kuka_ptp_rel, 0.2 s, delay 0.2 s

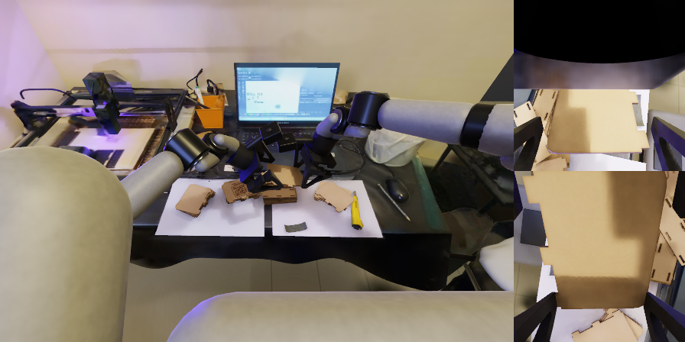R joints -57 35 -67 -87 7 24 -60, 518 -56 140, -6 34 -94, 99 16 -1, 71. L joints -15 41 -28 -120 8 34 -54, 503 18 165, 14 -75 -65, -98 -18 -1, 89. Torso joints 680. Base. Camera 63 60 624, 70 0 -72, 0 -100 0

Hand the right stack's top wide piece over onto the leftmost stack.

R: PTP_REL {A1 0.00, A2 -0.01, A3 0.01, A4 0.01, A5 -0.02, A6 -0.04, A7 -0.08}
R: GRIP(64.7)
L: PTP_REL {A1 -0.01, A2 0.00, A3 0.00, A4 0.01, A5 -0.04, A6 -0.01, A7 0.11}
L: GRIP(64.8)
